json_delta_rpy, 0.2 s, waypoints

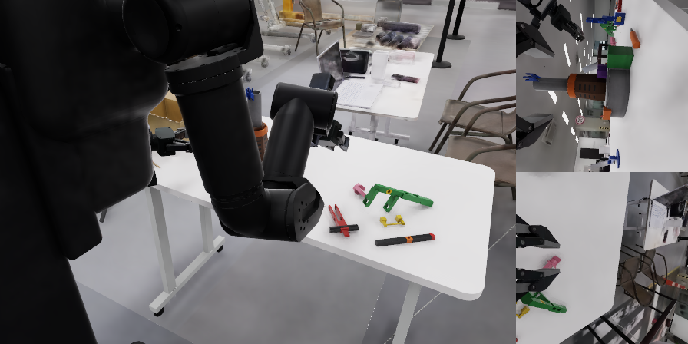R 503 -224 169, 76 -16 -63, -2 -98 22, 31. L 373 137 142, 82 -57 -9, 57 82 -4, 79. Camera -345 -555 631, 70 48 -52, 56 -83 -1

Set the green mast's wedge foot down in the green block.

{"right": {"position": {"x": 0.8, "y": -25.2, "z": -11.0}, "rotation": {"roll": 4.0, "pitch": 2.0, "yaw": -8.9}, "grip": 0.28}, "left": {"position": {"x": 2.1, "y": 0.2, "z": 1.9}, "rotation": {"roll": -0.2, "pitch": -0.1, "yaw": 0.3}}}
